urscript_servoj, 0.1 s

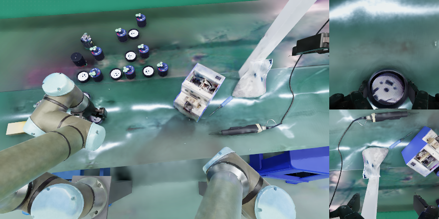R joints 45 -128 111 -95 -70 -41, 371 -360 428, 49 0 -87, -1 100 -1, 88. L joints 70 -93 147 -145 -90 -19, 335 326 16, 0 1 -100, 0 100 1, 67. Camera 82 -2 764, 37 1 -93, 1 -100 -1
servoj([0.7844, -2.2346, 1.9390, -1.6659, -1.2260, -0.7232]) # right
rq_move(0) # right
servoj([1.2282, -1.6150, 2.5644, -2.5275, -1.5779, -0.3308]) # left
rq_move(61) # left

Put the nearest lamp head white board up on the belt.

servoj([1.2296, -1.6445, 2.5515, -2.4856, -1.5779, -0.3301]) # left
rq_move(177) # left
